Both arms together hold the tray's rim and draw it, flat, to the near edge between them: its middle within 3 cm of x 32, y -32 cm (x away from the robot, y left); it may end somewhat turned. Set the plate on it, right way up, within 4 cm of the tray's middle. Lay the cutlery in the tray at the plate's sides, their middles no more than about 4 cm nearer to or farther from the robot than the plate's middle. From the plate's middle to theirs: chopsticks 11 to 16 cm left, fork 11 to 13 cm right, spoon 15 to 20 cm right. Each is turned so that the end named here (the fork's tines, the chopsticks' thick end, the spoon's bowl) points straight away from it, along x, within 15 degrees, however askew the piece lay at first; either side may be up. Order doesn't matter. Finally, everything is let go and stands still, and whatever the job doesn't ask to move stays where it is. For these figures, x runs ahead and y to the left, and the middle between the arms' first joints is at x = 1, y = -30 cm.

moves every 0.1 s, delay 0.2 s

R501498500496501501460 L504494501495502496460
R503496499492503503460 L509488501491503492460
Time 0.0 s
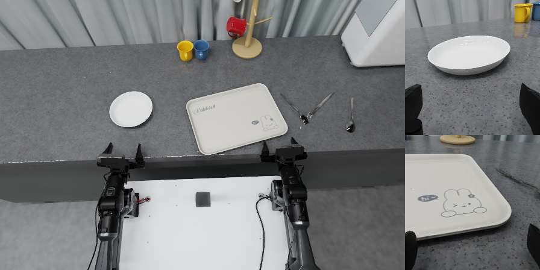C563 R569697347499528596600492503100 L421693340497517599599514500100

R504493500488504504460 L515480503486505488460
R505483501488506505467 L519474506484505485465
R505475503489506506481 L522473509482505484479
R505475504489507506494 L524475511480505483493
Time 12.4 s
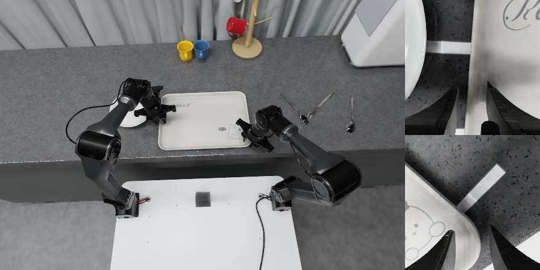C563 R541702347492599509572512431030 L451703373511599501599489507029

R501487496502500501500 L499492501
R503475496504502503500 L498485501502501500500
R512468500507510504500 L496480501503499499500
R521468503508517504500 L495478501504497498500
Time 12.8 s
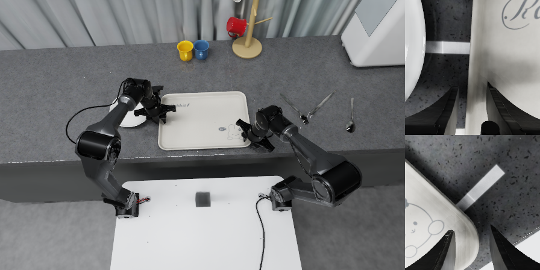C563 R542700346491599510573513433030 L451702372511599501599489505029

R531478507506522502515 L491479501504495497500
R537487510505523501515 L489481501504493497500
R540493512503523500506 L486485500504492496500
R541495512503522499500 L484490500503492496500
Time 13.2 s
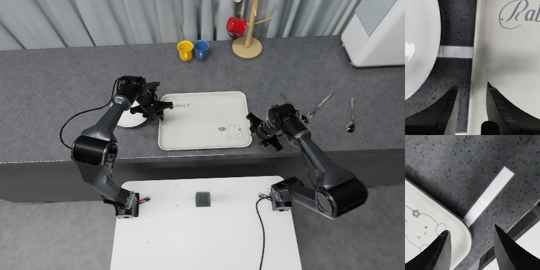C563 R551693347492598518556519420044 L448695372513599506599487508029

R541496512502522498500 L482496499502491496500
R541496512501522498500 L481499499502492496500
R542496513501522498500 L481501500503492496500
R543497513501522498500 L481501503504492496500
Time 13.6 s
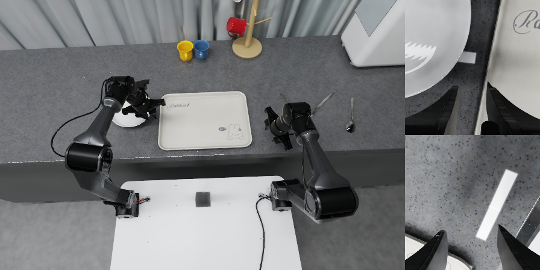C563 R564691351498598521533520408044 L442692371516598509597483517029

R543497514501522498500 L481501505504492495500
R544497514501522498500 L481501505504492495500
R545497515501522498500 L482501505504492495500
R545496516502523498500 L482501504504492495500
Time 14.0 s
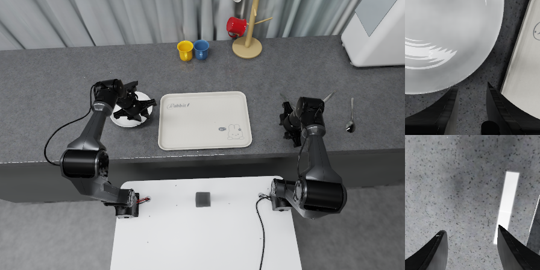C563 R578691355504598519510519402044 L435692370519597513594479525029

R545496516503523498500 L481501505504492495500
R545496516504523498500 L481501505504492495500
R546495515504523497500 L481501505504492495500
R546495515504523497500 L482501505504492494500
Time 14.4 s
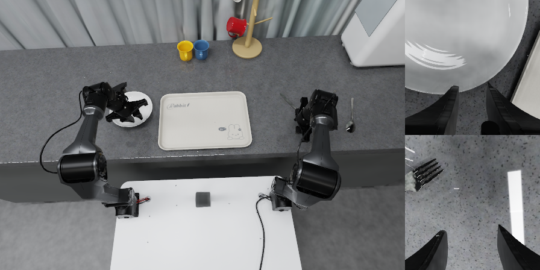C563 R591691359508598517484518403044 L428691369521596517591474532029

R546494515504523498500 L482501505504492494500
R546494514505523498500 L481500506504492494500
R546493514505522497500 L481501506503492494500
R546492514506522497500 L481501505503492494500
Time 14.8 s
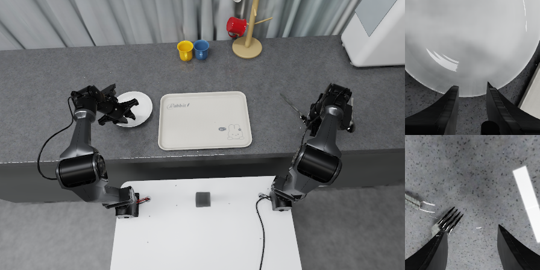C563 R605691363512598516460519410044 L421691368525594522587469539029

R546491514506523497500 L482501504503492493500
R547490513506523497500 L482501504503492493500
R546490513507523497500 L482501504503492493500
R546489512507523497500 L482502504502492492500
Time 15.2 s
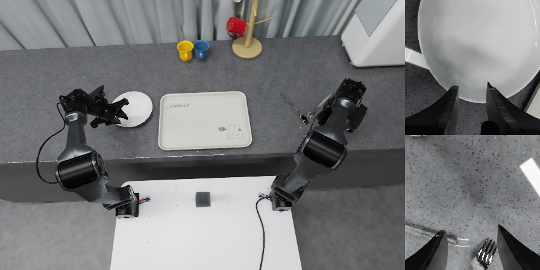C563 R619691368515598515439521424044 L413690368527593527582463545029

R546488512507523497500 L483502503501492492500
R545486512507522496500 L484503503501492491500
R531487507506515496500 L490504503500495492500
R526486505505514496500 L492504504500496492500
